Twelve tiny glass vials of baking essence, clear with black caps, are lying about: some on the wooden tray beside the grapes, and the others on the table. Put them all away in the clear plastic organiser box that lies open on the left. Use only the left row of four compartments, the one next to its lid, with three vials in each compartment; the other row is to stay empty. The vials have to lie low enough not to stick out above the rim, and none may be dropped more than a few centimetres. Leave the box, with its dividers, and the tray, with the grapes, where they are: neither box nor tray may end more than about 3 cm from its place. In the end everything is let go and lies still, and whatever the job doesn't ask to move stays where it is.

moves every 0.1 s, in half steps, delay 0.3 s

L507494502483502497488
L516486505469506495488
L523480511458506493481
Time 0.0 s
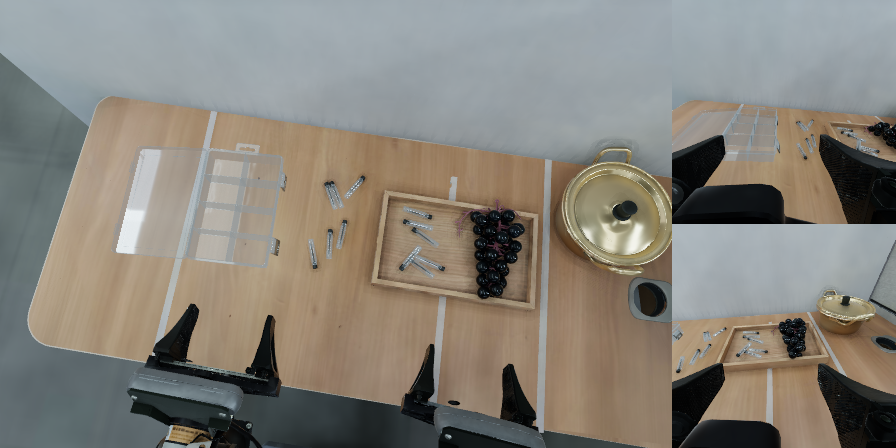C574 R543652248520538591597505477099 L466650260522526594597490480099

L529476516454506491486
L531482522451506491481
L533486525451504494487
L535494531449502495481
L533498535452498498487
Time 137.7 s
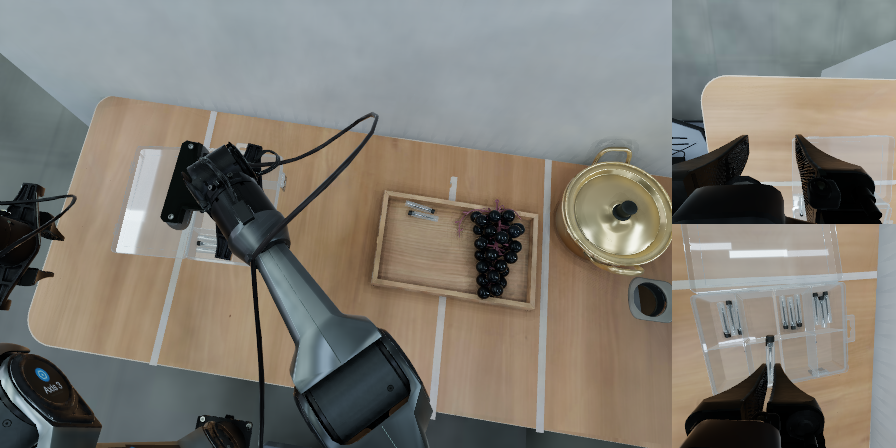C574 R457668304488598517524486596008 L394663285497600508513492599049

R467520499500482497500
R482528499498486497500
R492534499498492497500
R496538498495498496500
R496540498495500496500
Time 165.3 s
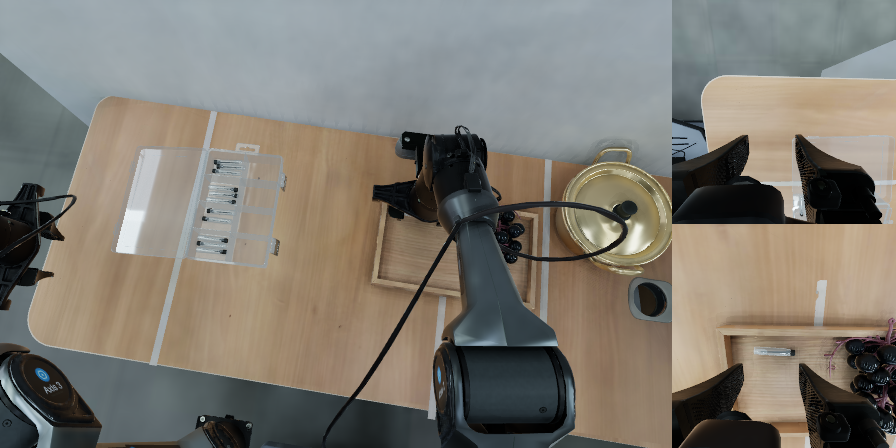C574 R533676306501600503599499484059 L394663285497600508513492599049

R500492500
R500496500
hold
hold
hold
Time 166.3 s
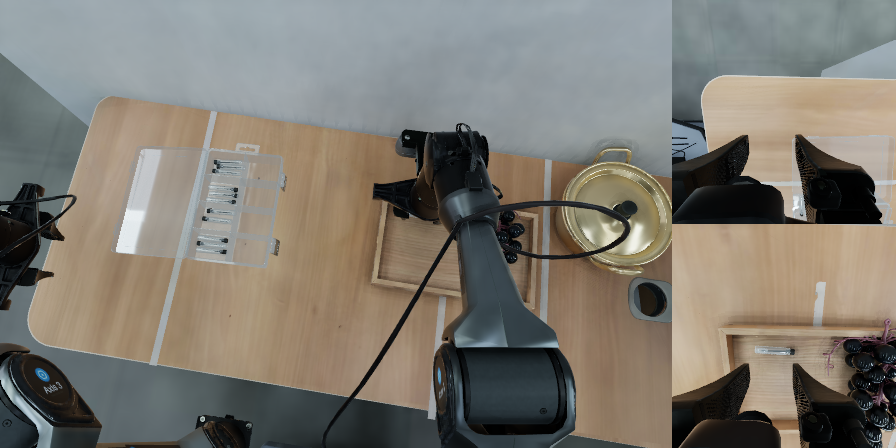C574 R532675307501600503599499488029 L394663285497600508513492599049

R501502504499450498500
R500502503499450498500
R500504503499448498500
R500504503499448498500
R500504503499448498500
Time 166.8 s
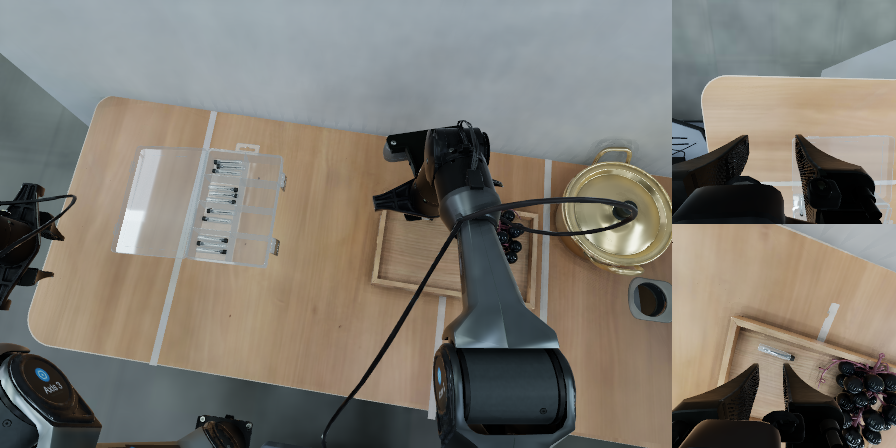C574 R531674308501600504598499517026 L394663285497600508513492599049

R500504503499448498500
R498504501499448498500
R498504501498448497500
R498504501498448497500
R500502503499448498500
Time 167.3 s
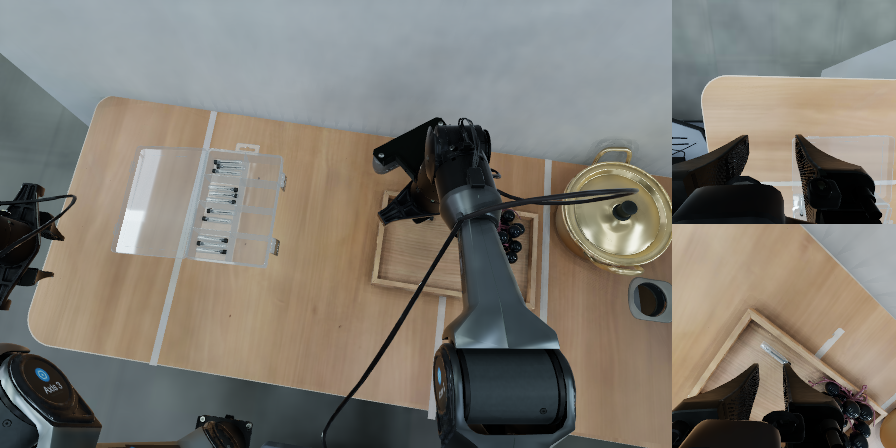C574 R530673309500600505586497550026 L394663285497600508513492599049

R500504503498448497500
R500502503498448497500
R500502503498448497500
R498502501498448497500
R498502501498448497500
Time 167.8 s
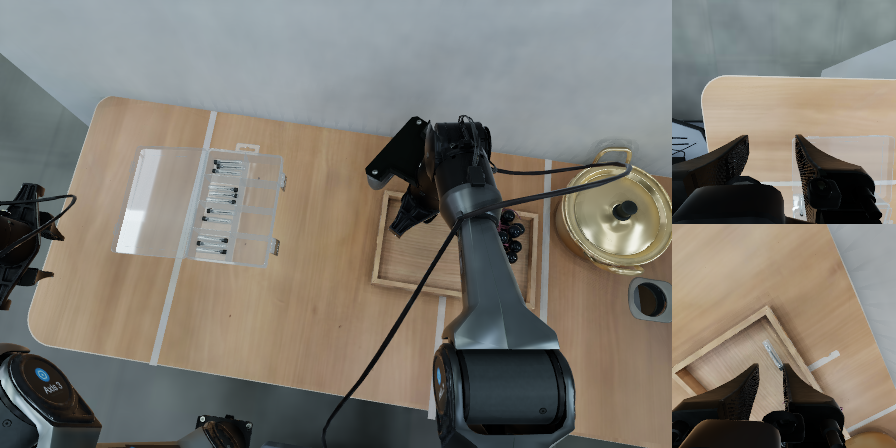C574 R529671309500600505564496577026 L394663285497600508513492599049

R500512500496458498500
R500520500497470500500
R499526498497480500500
R499528498496484501500
R499532496496486501500
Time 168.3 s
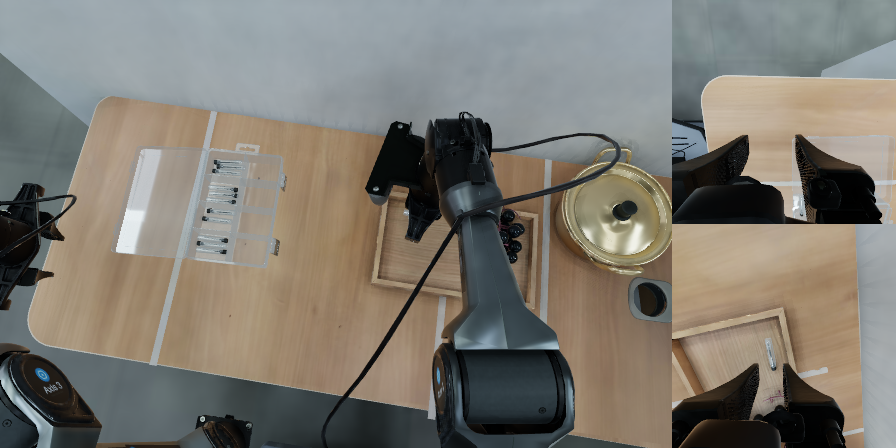C574 R528670309499600505536496593026 L394663285497600508513492599049

R499532498496488501500
R499526498497492500500
R499520498
R499516498
R499516498
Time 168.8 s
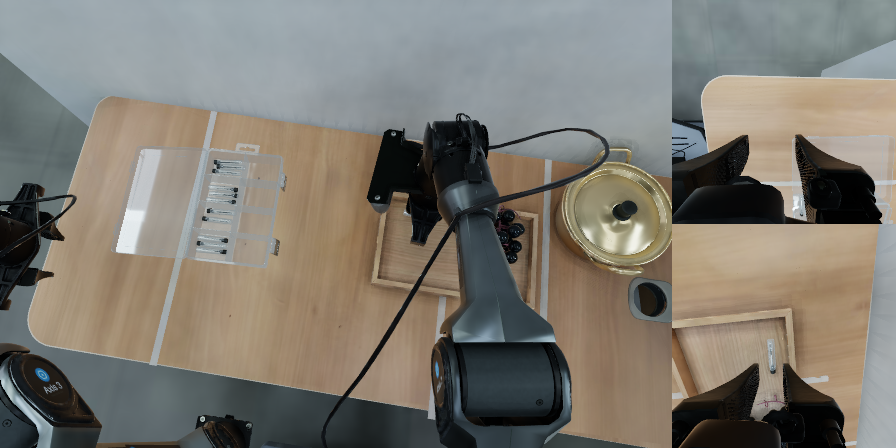C574 R528673308499600503527497596026 L394663285497600508513492599049

R499516498
R499514498
R499508498
hold
hold
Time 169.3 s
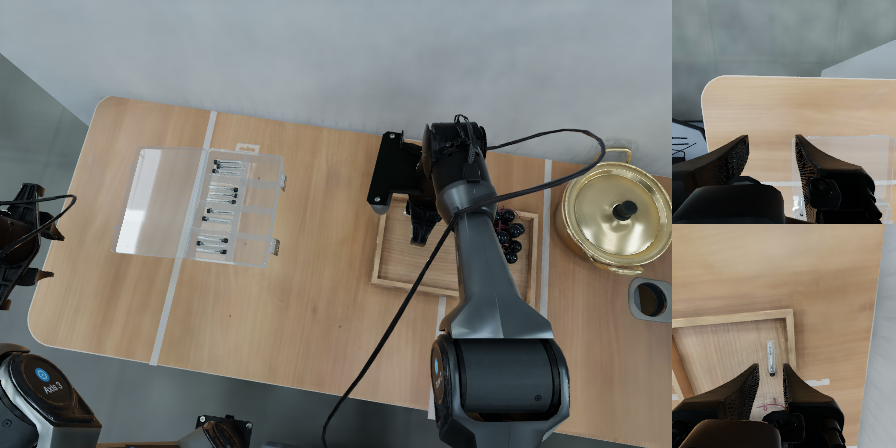C574 R528675308499600502525498597026 L394663285497600508513492599049

hold
R502510499500496500494
R503520498500492500494
R502528499500494500500
R502530499
R503526500
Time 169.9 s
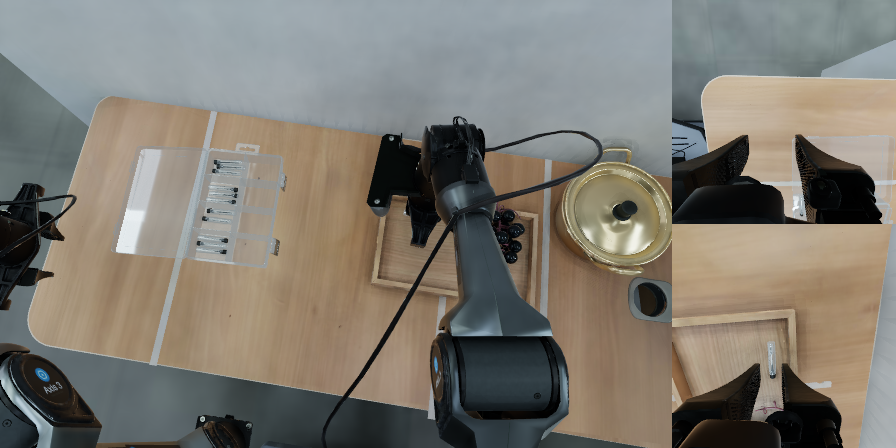C574 R527677308499600502523498597021 L394663285497600508513492599049

R503524500
R501520502
R501520502
R503512500500500500493
R503506500500500500493
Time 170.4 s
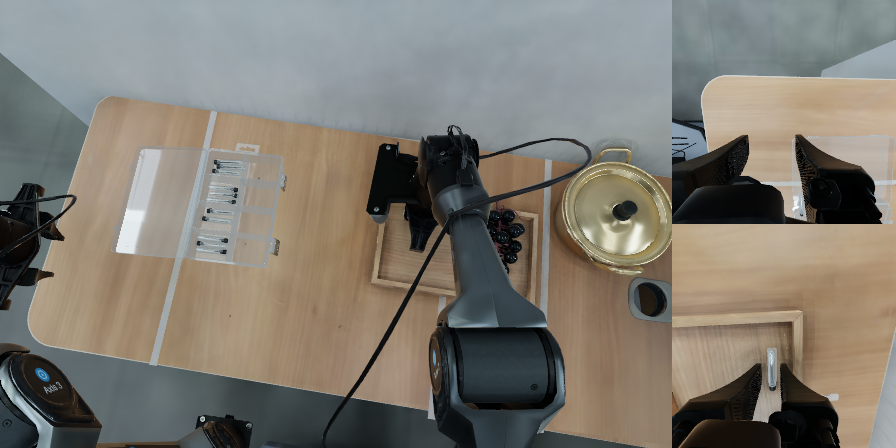C574 R527682307499600502522498598021 L394663285497600508513492599049

R502504499500500500488
R502504496498500501491
R502504496
R501504494
R499504496
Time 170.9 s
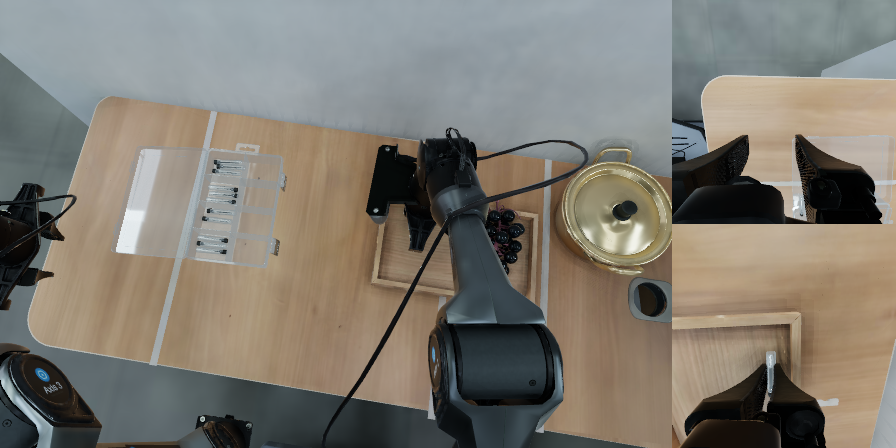C574 R527683308499600503521497598008 L394663285497600508513492599049

R499502496
R499500496
R499482496
R499464498
R499440498
R500416503
R500426510506502501500
R500448510506502501500
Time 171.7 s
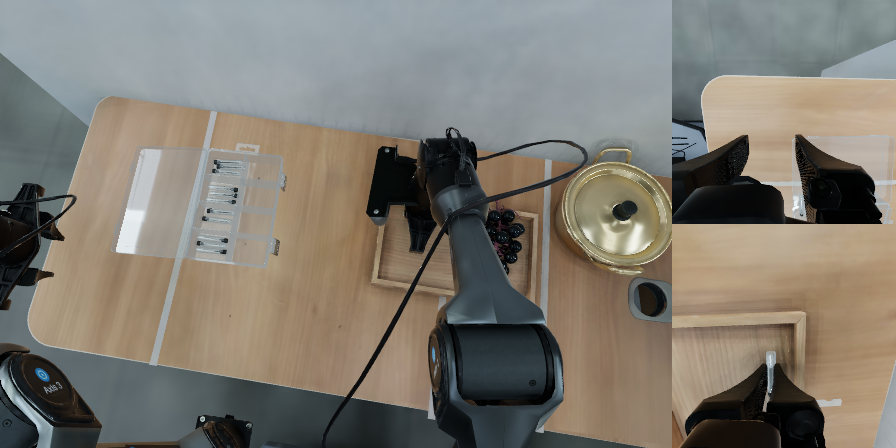C574 R527682306499600500521500598008 L394663285497600508513492599049

R499470508
R500478507
R499478508
R500478510506502501500
R499482508
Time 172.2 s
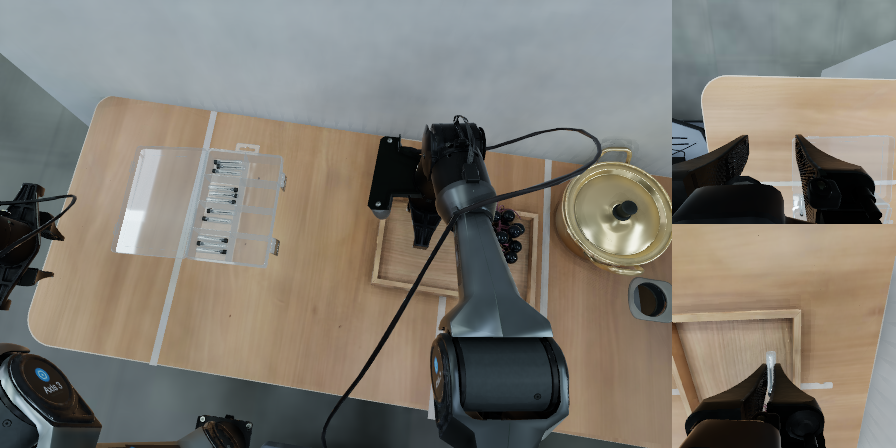C574 R527675307499600500521500598008 L394663285497600508513492599049

R499488506
R501494502
hold
hold
hold
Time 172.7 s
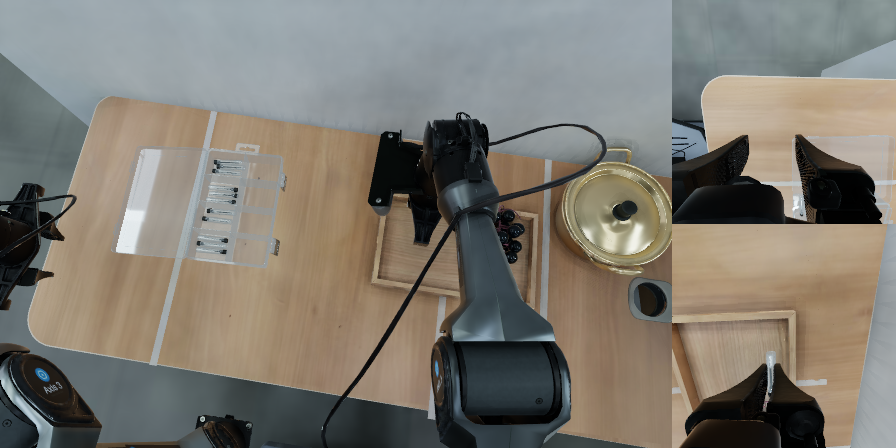C574 R527673308499600502521498598008 L394663285497600508513492599049

hold
R480498500502498499500
R457496499504498499500
R432494498506496501500
R413494496506496501500
R416498497506496501500
R416498497507498502500
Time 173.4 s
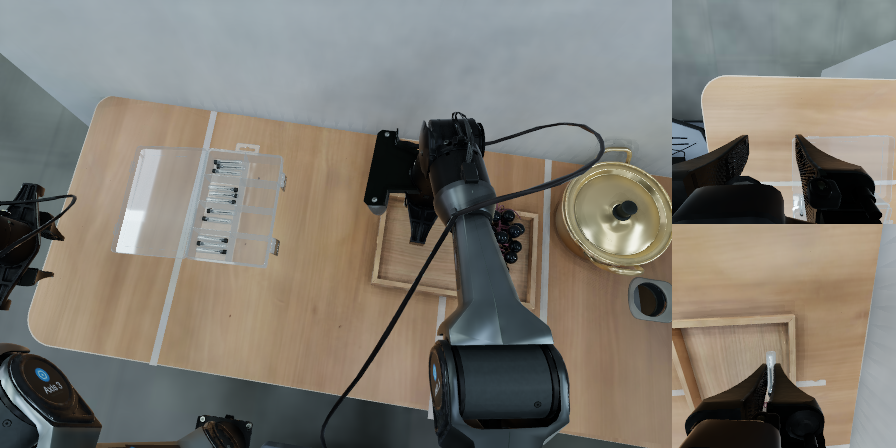C574 R524671308499600503521497598008 L394663285497600508513492599049

R413498496507496502500
R412498498507496502500
R409498497507496502500
R407496501508498504500
R408496503509498506500
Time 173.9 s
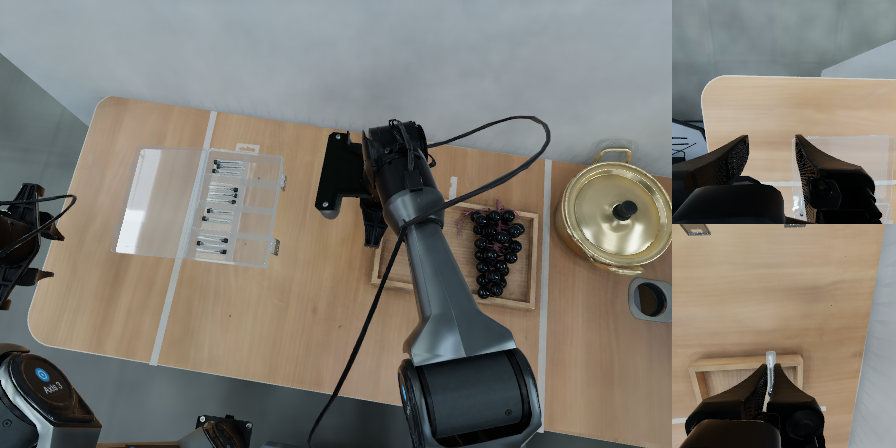C574 R506670306498600507518494598008 L394663285497600508513492599049

R406498504509498506500
R405504502508498504500
R407506501506498505500
R407508501506496505500
R408508503506496505500
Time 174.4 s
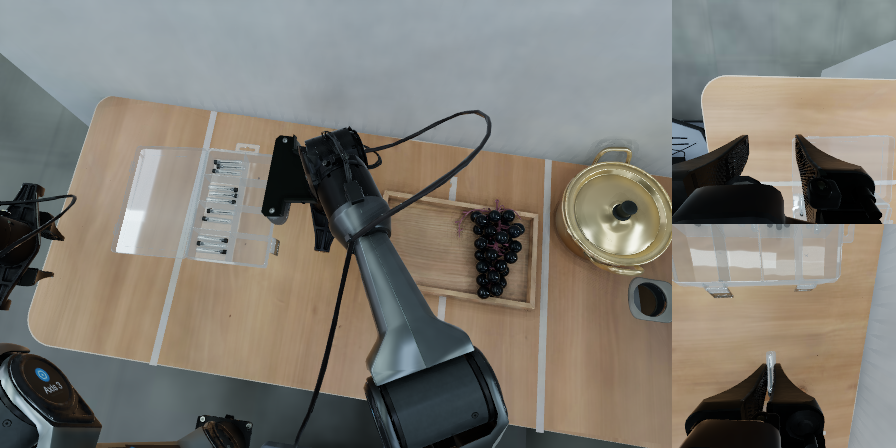C574 R490667306495599511517490598008 L394663285497600508513492599049

R408510503506496505500
R405510502506498505500
R404510501505498506500
R407510498505496506500
R409512497504496505500
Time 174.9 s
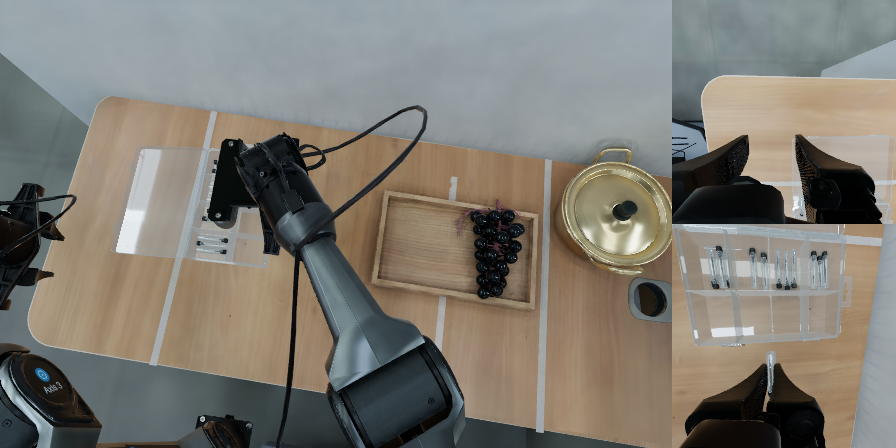C574 R472667305491599515515487598008 L394663285497600508513492599049

R408512496504496505500
R421512493
R431512493501496504500
R438512493502496503500
R452516495
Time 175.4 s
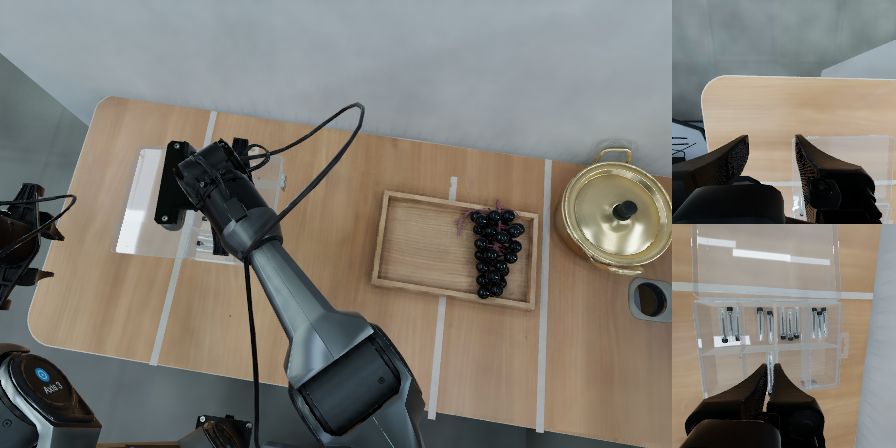C574 R453668306486597518514484598008 L394663285497600508513492599049

R465522496500496500500
R479530495
R490536497496498495500
R493540498496498495500
R493542498495498496500
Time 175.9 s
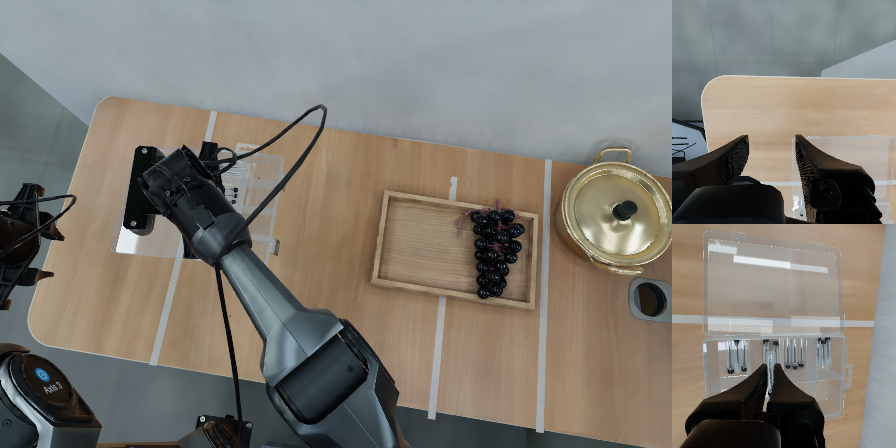C574 R443669305484597519513483598008 L394663285497600508513492599049

R495538496496498495500
R493532498
R493528498498498497500
R493526500
R493526500498498497500
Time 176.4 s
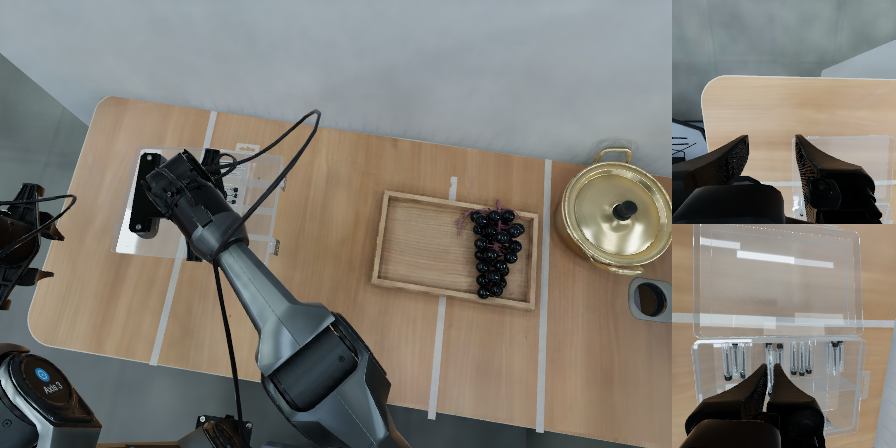C574 R443675305486598516512486598008 L394663285497600508513492599049

R493524498
R495522496
R495518496499498498505
R495514496499498498505
R495514496
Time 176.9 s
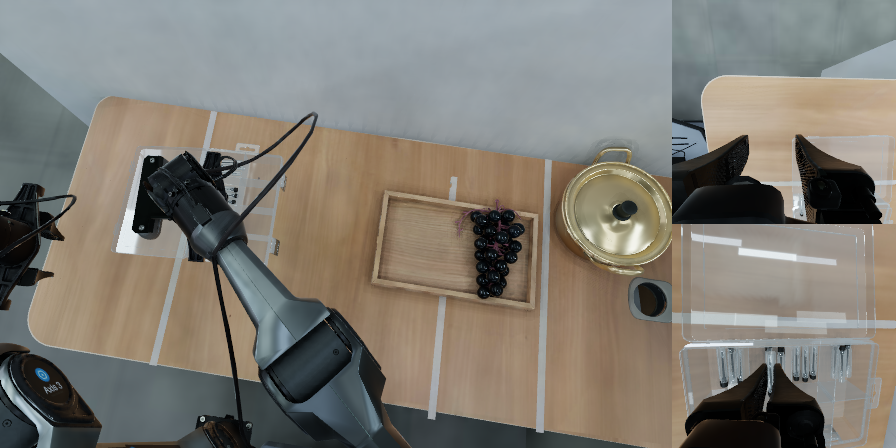C574 R443679305488598515512487598008 L394663285497600508513492599049

R495512496
R495510496
R495510496
R496508498
R496506498
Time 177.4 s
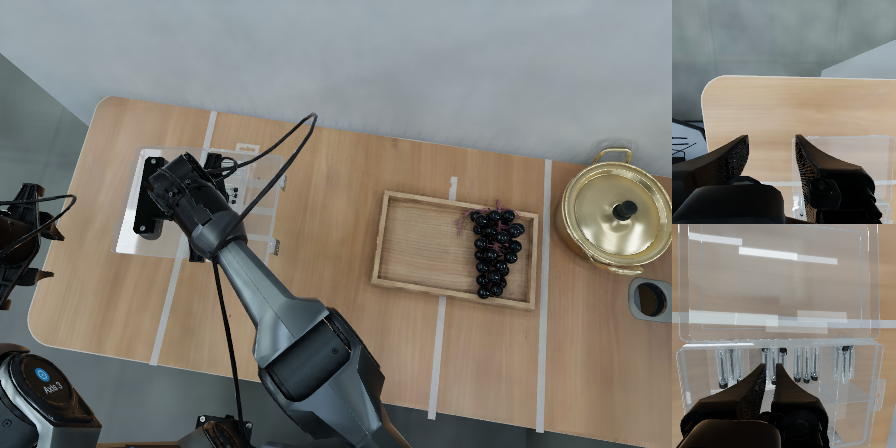C574 R443680305488598514512487599012 L394663285497600508513492599049

hold
hold
hold
hold
R500484503504500502500
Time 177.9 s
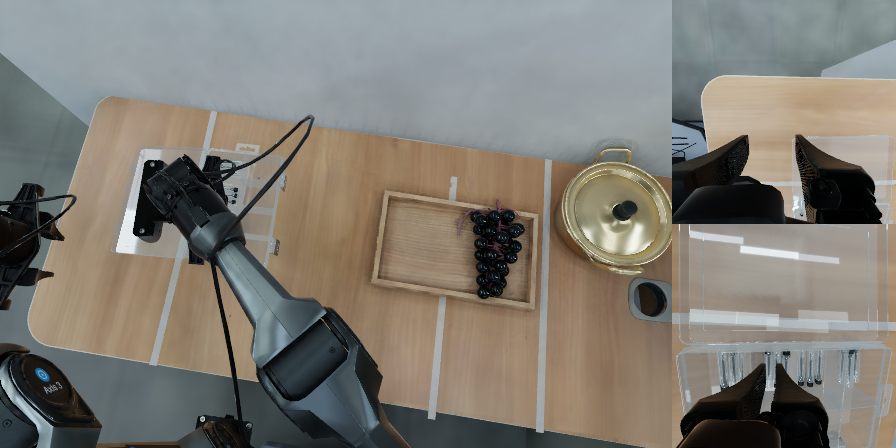C574 R442681304488598513511488599012 L394663285497600508513492599049

R500468503505500504500
R500448503508500507500
R501432502510500507500
R514448499508500504500
R526470498
R549484496500500497538
R568484498499500496538
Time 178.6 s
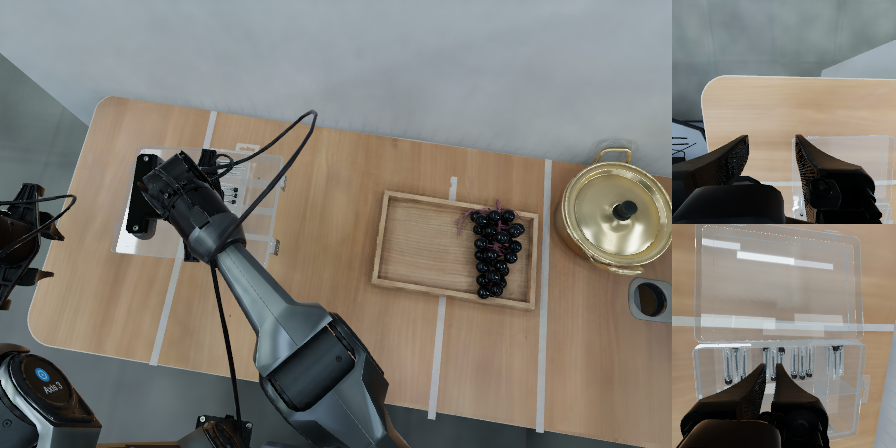C574 R442674304485597517511484598012 L394663285497600508513492599049

R578474502499502496524
R574466506500502497505
R561468505
R564458500502500496500
R573450499
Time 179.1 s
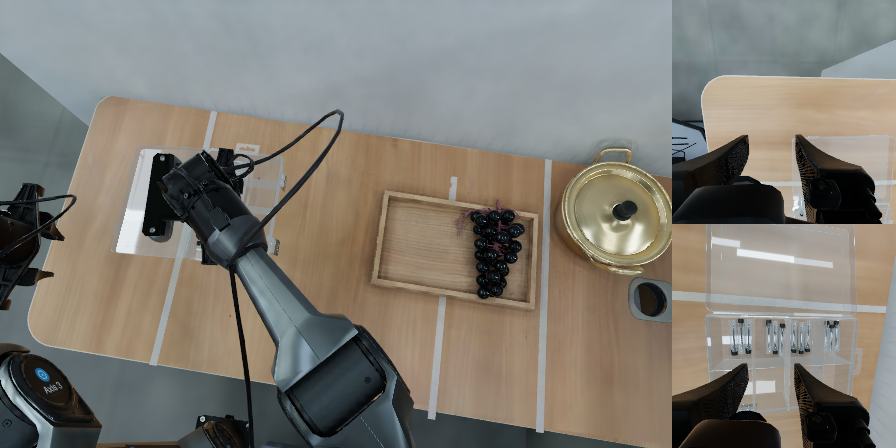C574 R451669303487598517511484598049 L394663285497600508513492599049

R558460498
R538478497
R521494495
R515500494
R514500495
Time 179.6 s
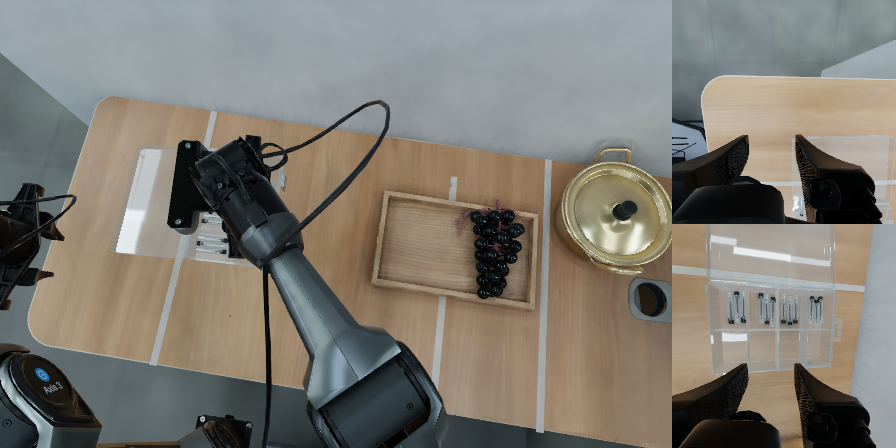C574 R461661304487597519511482598049 L394663285497600508513492599049

R514498495
R512498496
R509498499
R506500501
hold
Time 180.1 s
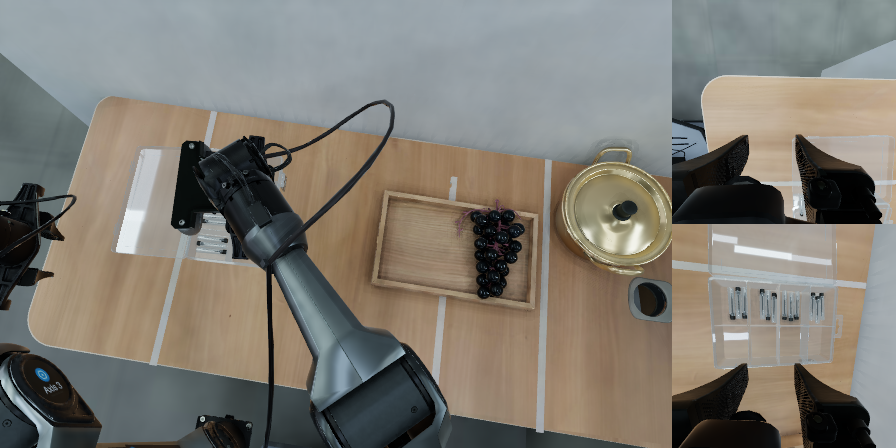C574 R463661303488598518511483598049 L394663285497600508513492599049

hold
hold
hold
hold
hold
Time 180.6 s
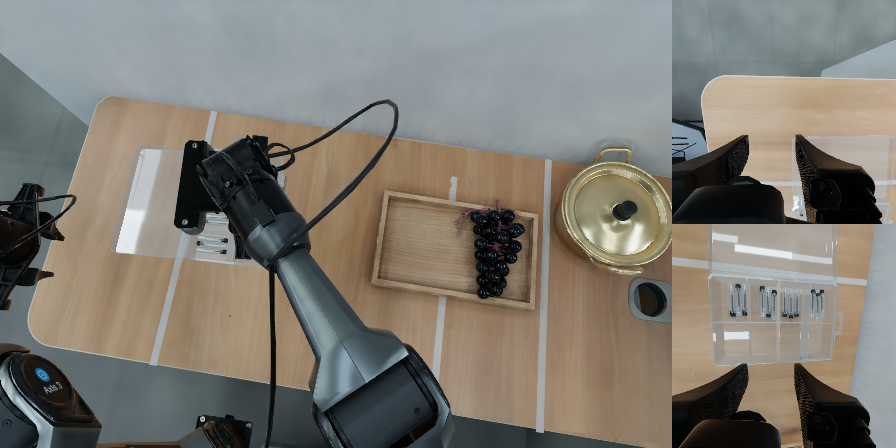C574 R464661303488598518511484598049 L394663285497600508513492599049

hold
hold
hold
hold
hold
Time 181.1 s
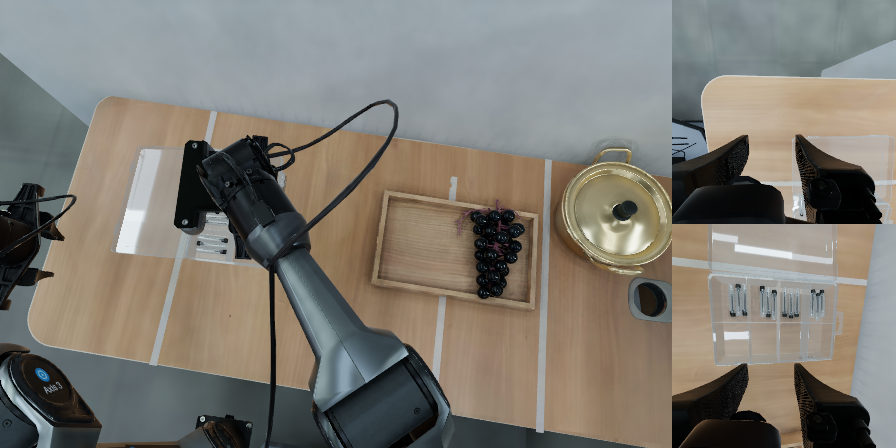C574 R464661303488598518511484598049 L394663285497600508513492599049

hold
hold
hold
hold
hold
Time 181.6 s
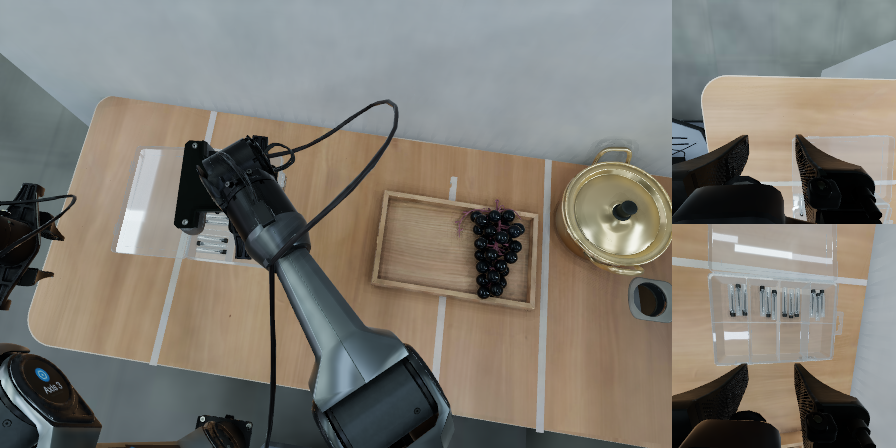C574 R464661303488598518511484598049 L394663285497600508513492599049

done
